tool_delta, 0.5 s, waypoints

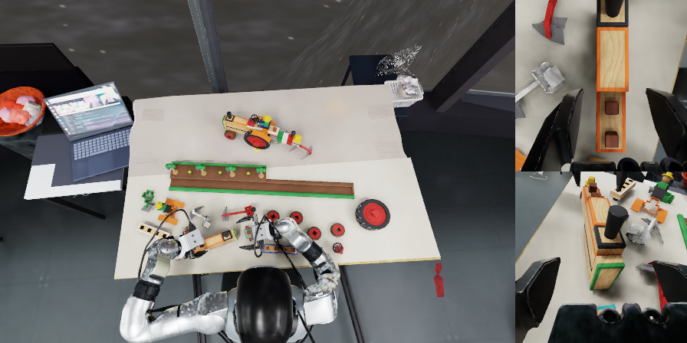R -78 940 137, -93 34 -9, -17 -20 96, 83. L -208 930 103, 53 83 20, 35 1 -94, 53. Camera 1031, -2 93 37, 100 2 0

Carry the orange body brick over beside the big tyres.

R501500500499500501501 L498500501501499500501
